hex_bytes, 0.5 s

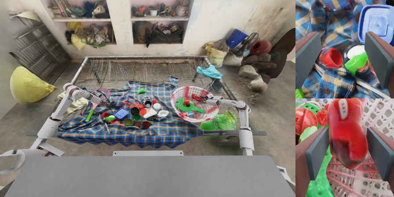R 473 732 567, -33 67 67, 81 -16 57, 41. L -348 661 465, 16 93 34, 86 4 -51, 48. Base. Camera 839, 0 79 61, 100 0 0

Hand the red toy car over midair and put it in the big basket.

4B87E9A177C17EC860FFF3F12EC847A317363F8648800800800
